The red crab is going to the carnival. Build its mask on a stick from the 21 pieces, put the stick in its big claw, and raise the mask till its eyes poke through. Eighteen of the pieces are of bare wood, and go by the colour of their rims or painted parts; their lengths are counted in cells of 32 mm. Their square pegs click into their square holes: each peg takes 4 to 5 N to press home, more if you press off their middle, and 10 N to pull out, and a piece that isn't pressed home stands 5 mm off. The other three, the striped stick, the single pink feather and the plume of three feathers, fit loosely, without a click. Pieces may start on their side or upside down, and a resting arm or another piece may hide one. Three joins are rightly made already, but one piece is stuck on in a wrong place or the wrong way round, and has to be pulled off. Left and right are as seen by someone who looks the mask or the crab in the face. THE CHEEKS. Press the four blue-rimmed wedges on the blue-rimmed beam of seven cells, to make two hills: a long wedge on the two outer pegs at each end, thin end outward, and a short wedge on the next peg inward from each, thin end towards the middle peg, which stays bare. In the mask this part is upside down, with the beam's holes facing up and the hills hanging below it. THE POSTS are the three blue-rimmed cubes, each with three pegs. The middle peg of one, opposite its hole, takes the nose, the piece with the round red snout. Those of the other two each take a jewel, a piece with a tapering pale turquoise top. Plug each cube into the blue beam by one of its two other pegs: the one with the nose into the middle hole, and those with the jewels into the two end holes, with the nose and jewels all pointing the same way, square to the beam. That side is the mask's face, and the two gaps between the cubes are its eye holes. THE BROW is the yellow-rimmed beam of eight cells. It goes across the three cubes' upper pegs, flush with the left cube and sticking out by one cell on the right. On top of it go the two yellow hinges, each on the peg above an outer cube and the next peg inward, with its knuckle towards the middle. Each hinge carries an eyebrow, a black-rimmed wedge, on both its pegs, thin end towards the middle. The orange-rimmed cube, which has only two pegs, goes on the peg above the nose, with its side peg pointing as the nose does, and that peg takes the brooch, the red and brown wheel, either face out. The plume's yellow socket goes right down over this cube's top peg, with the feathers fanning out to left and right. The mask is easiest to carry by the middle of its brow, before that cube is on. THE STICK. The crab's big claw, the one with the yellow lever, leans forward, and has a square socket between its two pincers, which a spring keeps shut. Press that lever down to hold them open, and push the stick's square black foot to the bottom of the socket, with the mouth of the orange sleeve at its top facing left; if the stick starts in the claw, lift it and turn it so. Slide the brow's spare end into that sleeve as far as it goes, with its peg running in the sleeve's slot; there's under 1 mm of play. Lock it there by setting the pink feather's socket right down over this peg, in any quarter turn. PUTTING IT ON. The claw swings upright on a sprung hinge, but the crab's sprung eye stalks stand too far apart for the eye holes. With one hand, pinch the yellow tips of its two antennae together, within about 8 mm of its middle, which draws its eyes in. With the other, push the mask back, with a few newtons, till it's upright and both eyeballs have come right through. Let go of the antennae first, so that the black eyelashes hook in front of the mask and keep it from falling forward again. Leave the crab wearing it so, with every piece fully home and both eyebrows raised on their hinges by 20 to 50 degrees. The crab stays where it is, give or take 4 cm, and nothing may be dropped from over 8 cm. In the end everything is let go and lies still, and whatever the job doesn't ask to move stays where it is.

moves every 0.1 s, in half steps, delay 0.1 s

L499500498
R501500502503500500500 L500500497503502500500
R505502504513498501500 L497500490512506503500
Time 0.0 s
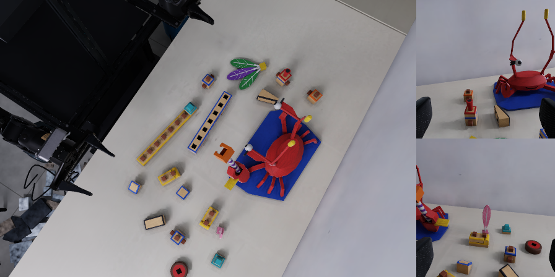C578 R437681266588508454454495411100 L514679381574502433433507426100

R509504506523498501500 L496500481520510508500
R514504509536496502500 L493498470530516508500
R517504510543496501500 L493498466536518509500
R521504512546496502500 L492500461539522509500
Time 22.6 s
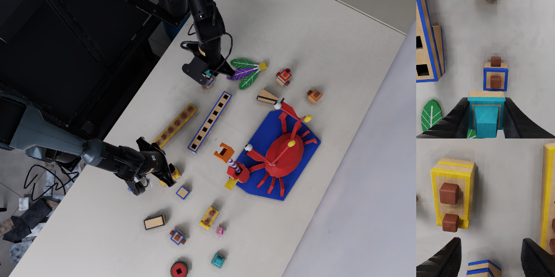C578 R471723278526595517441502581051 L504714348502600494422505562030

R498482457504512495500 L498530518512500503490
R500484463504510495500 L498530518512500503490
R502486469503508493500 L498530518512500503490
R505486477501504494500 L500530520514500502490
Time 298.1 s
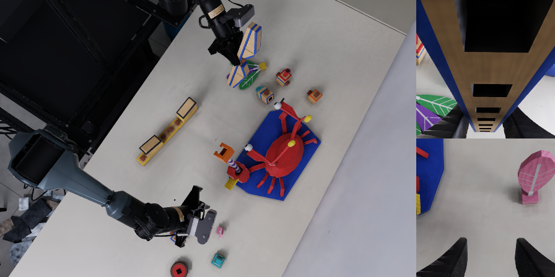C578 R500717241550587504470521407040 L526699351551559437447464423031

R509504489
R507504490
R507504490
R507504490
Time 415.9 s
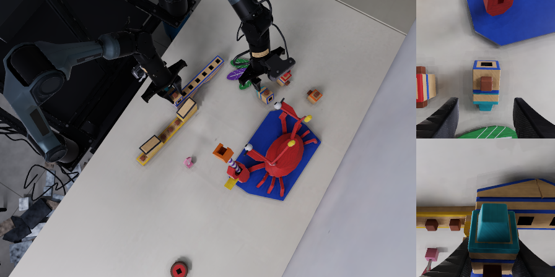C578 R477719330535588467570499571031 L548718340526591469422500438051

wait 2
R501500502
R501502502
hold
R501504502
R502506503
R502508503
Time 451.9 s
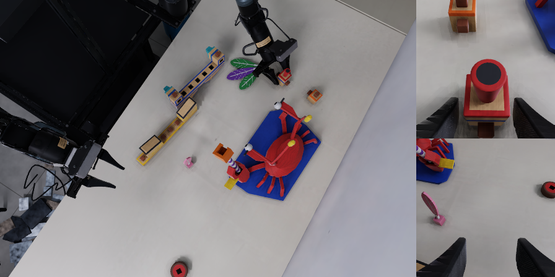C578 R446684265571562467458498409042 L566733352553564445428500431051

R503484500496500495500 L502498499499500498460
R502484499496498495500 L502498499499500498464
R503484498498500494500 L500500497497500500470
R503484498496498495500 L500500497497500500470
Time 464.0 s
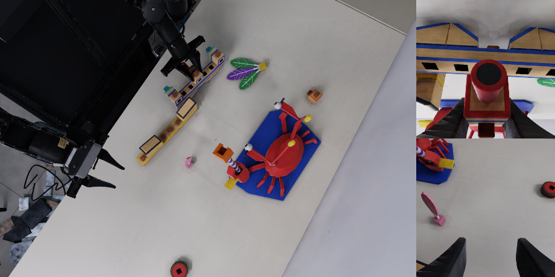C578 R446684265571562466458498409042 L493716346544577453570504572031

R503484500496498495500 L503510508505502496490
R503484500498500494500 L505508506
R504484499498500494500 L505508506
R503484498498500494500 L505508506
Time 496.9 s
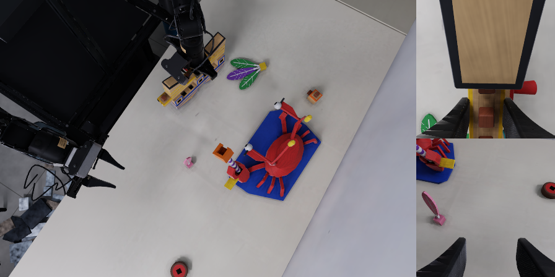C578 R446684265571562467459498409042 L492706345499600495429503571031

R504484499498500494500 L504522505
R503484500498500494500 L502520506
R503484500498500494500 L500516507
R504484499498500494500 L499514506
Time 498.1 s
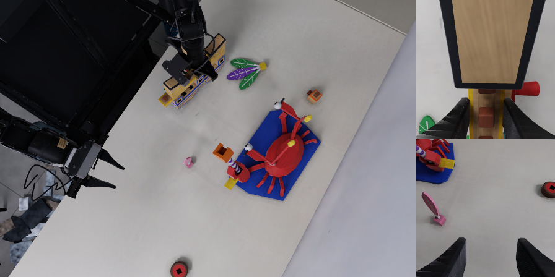C578 R446684265571562467459498409042 L492708346499600496429502571031

R503484500496500495500 L500508503
R502484499498500494500 L500506503
R503484498498500494500 L500504503
R504484499496498495500 L500504503
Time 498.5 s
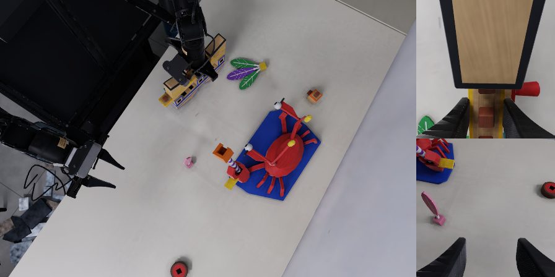C578 R446684265571562467459498409042 L492709346499600496429502571031

R503484500498500494500 L500506503
R503484500498500494500 L500506503
R503484500498500494500 L500504503
R504484499498500494500 L500504503
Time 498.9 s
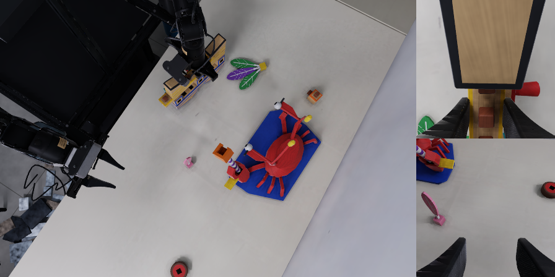C578 R446684265571562466458498409042 L492709346499600496429502571031

R504484499498500494500 L500504503
R503484500498500494500 L500504503
R503484500496498495500 L500504503
R503484498496498495500 L496496505504500499490
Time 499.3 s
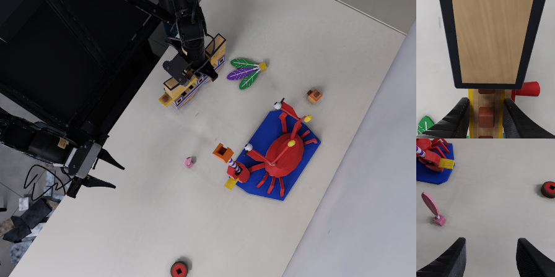C578 R446684265571562467458498409042 L492709346499600496429502571031

R503484498496500495500 L496486508505500496490
R503484500498500494500 L494480509
R503484500498500494500 L494474509
R503484500498500494500 L498482504
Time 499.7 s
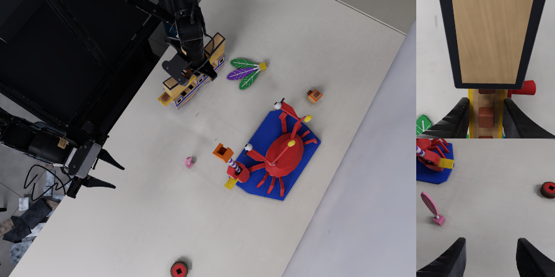C578 R446684265571562466458498409042 L492708347499600498429501570031

R503484500498498494500 L504492499
R503484500498500494500 L508500497
R503484500496498495500 L508502497
R503484500498500494500 L509506499
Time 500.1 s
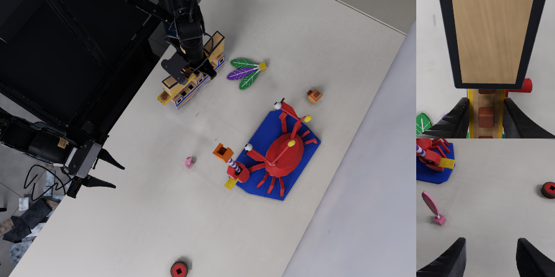C578 R446684265571562466458498409042 L492708347499600499429500570031

R504484499498500494500 L509508499
R504484499498500494500 L509508499
R502484499498500494500 L507508500
R503484500498498494500 L507504500
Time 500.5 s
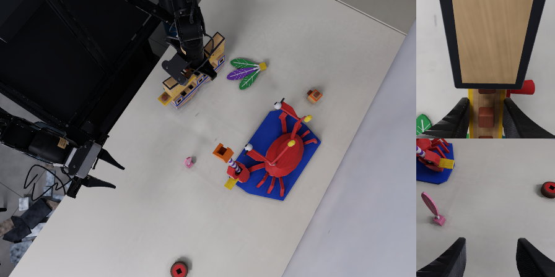C578 R446684265571562466458498409042 L492709347499600498429501570031

R503484500498498494500 L506502501
R503484500498500494500 L506502501
R504484499498500494500 L506502501
R503484498498500494500 L506502501
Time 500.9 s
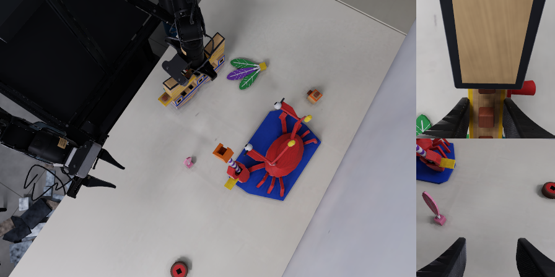C578 R446684265571562467459498409042 L492709347499600498429501570031

R502484499496500495500 L506500501
R503484500496498495500 L506500501
R503484500498500494500 L506500501
R503484500498500494500 L506500501
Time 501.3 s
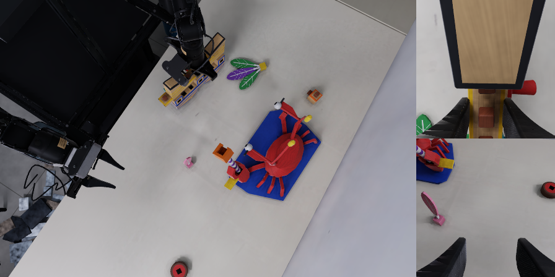C578 R446684265571562466459498409042 L492709347500600498429501570031

R503484500498500494500 L504500502
R503484500498500494500
R503484500498500494500
R504484499498500494500
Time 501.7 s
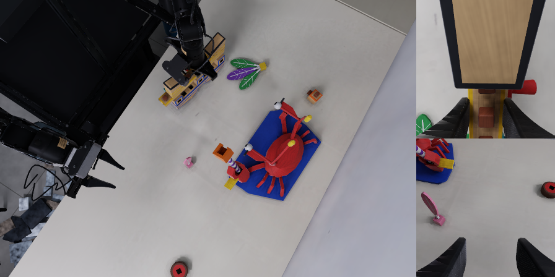C578 R446684265571562466458498409042 L492709347500600498429501570031

R503484500498500494500
R503484500496498495500 L504502499
R504484499496498495500 L503504498
R503484498496498495500 L503506498
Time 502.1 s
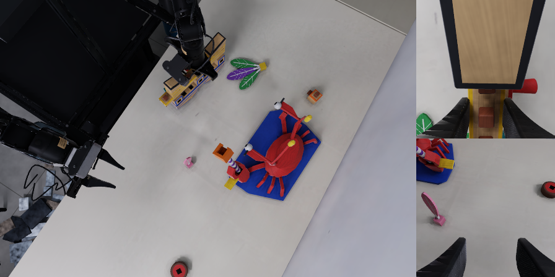C578 R446684265571562466458498409042 L493709347500600498429501570031

R503484500498498494500 L503508498
R503484500498500494500 L502506499
R503484500498500494500
R504484499498500494500
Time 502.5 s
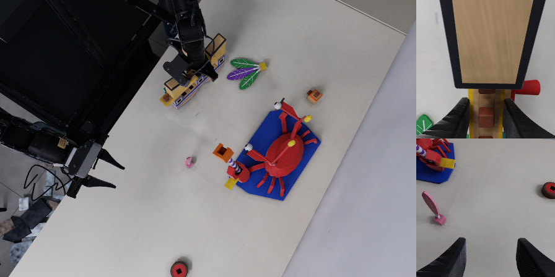C578 R446684265571562467459498409042 L493710347500600498429501570031

R503484500498500494500
R503484500498500494500
R504484499498500494500
R503484498498500494500
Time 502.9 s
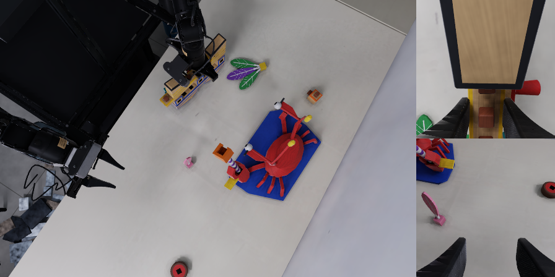C578 R446684265571562467458498409042 L493710347500600498429501571031

R502484499496500495500 L500502500
R503484500498498494500 L500504500
R503484500498500494500 L500506500
R503484500496498495500 L500508500
R503484500498500494500 L500508500
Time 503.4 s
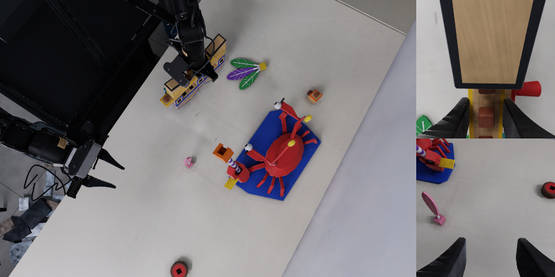C578 R446684265571562466458498409042 L493711347500600499429501571031

R503484500498500494500 L500508500
R503484500498500494500 L500506500
R504484499498500494500
R504484499498500494500
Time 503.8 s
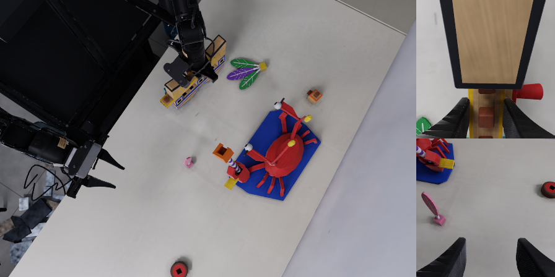C578 R446684265571562467458498409042 L493712346500600498429502571031

R503484500496500495500
R503484500496498495500
R503484498498500494500
R503484498496498495500
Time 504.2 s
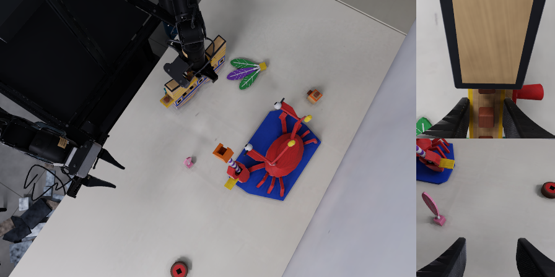C578 R446684265571562466459498409042 L493712346500600498429502571031

R503484500498500494500
R503484500498500494500
R503484500498500494500
R503484498498500494500
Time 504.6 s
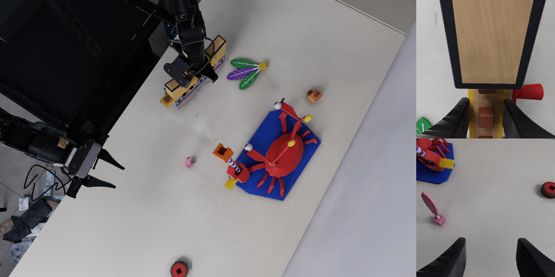C578 R446684265571562466458498409042 L493712346500600498429502571031

R503484498498500494500
R503484500498498494500
R503484500498498494500
R503484500498500494500
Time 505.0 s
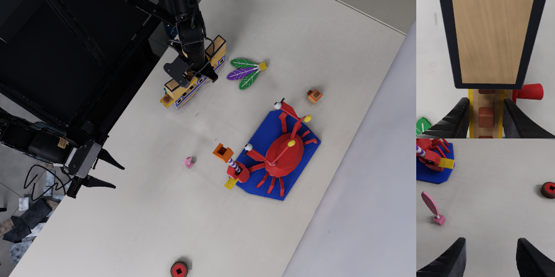C578 R446684265571562467459498409042 L493712347500600498429502571031

R503484500498500494500
R504484499498500494500
R504484499498500494500
R503484500498500494500
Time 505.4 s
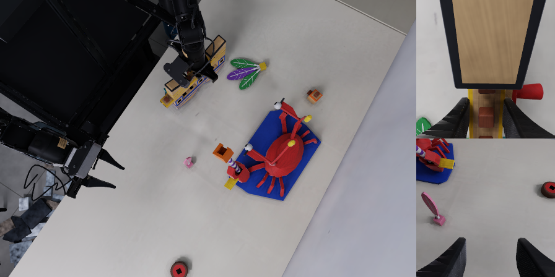C578 R446684265571562467458498409042 L493712347500600498429502571031

R503484500498500494500 L501510504503498500490
R504484499496500495500 L500520507506498501490
R503484498496500495500 L500528510507498503490
R502484499496500495500 L499536513510500503490
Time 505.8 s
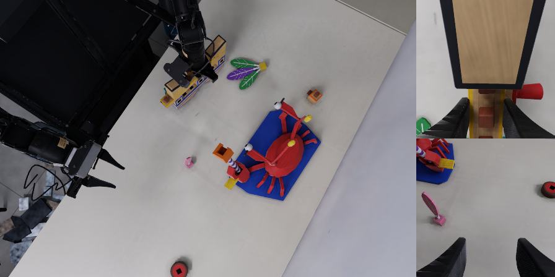C578 R446684265571562466458498409042 L493712347500600498429502570031

R503484500498498494500 L499542516510500503490
R503484500498498494500 L498546518511500502490
R503484500498498494500 L497540520510500500490
R504484499498500494500 L497532520509500499490
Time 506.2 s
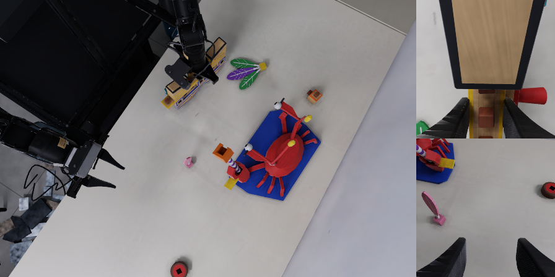C578 R446684265571562467459498409042 L493714346501600498429502570031

R503484498498500494500 L497530517512500499490
R503484500498500494500 L498530518514498499490
R503484500498500494500 L498530518515498504490
R504484499498500494500 L498530518516500506490
R503484498498500494500 L498528518512500506490
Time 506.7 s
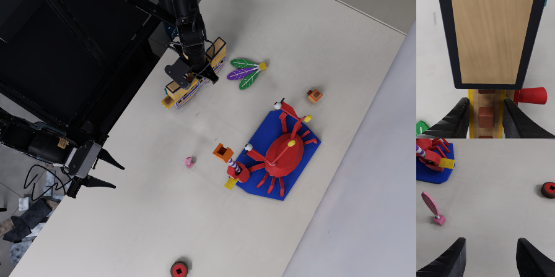C578 R446684265571562467459498409042 L493714346501600498429502570031

R503484500498500494500 L496528518507500507490
R503484500498500494500 L497528520506500505490
R503484500498500494500 L496530518507500503490
R503484500498500494500 L498520511506500501490
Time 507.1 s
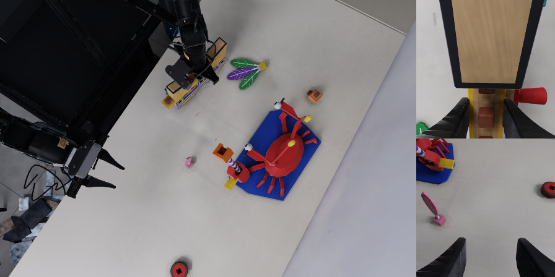C578 R446684265571562466458498409042 L493715346500600497429501570031

R503484500498498494500 L501508504504500499490
R503484500498500494500 L502502499503500498490
R503484500496498495500 L500496497502500499490
R503484500498500494500 L503498498
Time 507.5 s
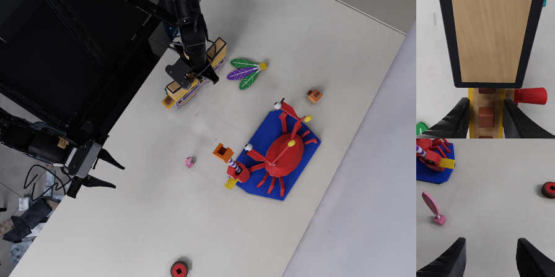C578 R446684265571562467458498409042 L493715346500600497429502570031

R503484498496500495500 L503498498
R504484499498500494500 L504498495
R503484500498500494500 L502498496
R503484500498500494500 L504498495
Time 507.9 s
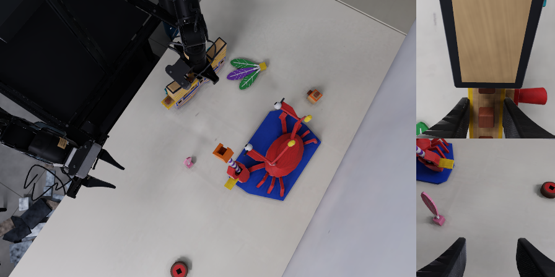C578 R446684265571562466458498409042 L493715346500600497429501570031

R503484500498500494500 L504498495
R503484500496498495500 L502498496
R503484498496498495500 L502498496
R502484499496498495500 L504498495
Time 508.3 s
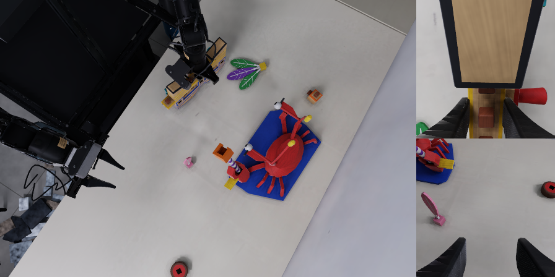C578 R446684265571562466458498409042 L493715346500600498429501570031

R503484500498498494500 L502498496
R503484500498500494500 L502498496
R503484500498500494500 L504498495
R503484500498500494500 L504498495
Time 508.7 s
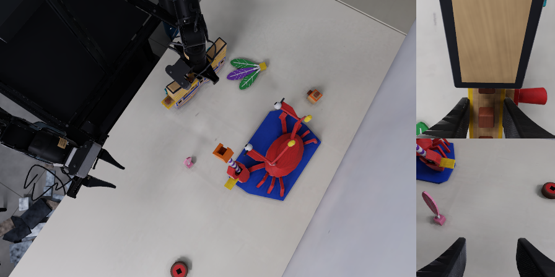C578 R446684265571562467459498409042 L493715346500600498429501570031

R504484499498500494500 L502498496
R504484499498500494500 L502498496
R503484500498500494500 L502498496
R503484500498500494500 L500500500
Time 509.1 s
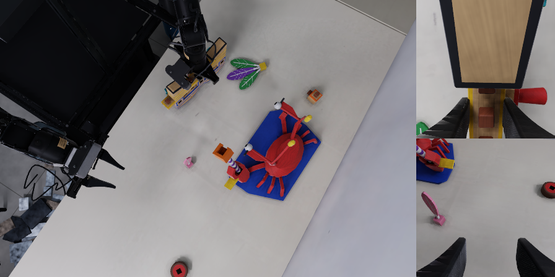C578 R446684265571562467459498409042 L493715346500600498429501570031

R503484498498500494500 L502498499
R503484498498500494500 L502496499
R503484500498498494500 L500492500
R503484500498500494500 L500486500
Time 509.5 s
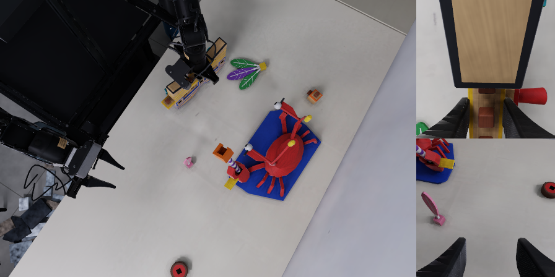C578 R446684265571562467459498409042 L493715346500600498429501570031

R503484500496500495500 L500480500
R503484500498500494500 L500476500
R504484499498500494500 L500462500
R503484500498498494500 L499448496
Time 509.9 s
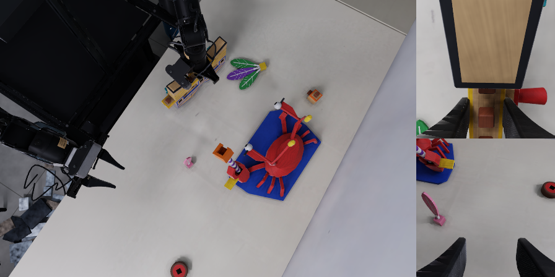C578 R446684265571562466459498409042 L494714348500600500429500570031

R503484500498498494500 L500434490492500499490
R504484499496500495500 L498426487487500499490
R504484499498500494500 L498432487484500499490
R503484498498500494500 L499442488483500497490
